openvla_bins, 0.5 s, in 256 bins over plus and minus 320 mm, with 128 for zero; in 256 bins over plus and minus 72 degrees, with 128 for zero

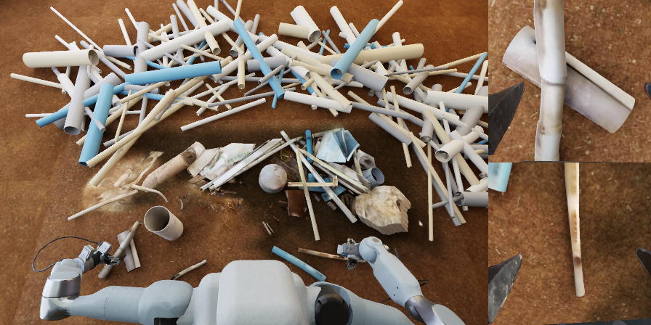R 521 479 1333, -1 40 92, 16 -90 40, 100. L -651 458 1340, 26 4 96, 86 44 -25, 100. Camera 1567, 1 -41 -91

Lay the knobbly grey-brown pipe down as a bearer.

128 128 128 128 128 128 254 122 124 128 131 126 128 254
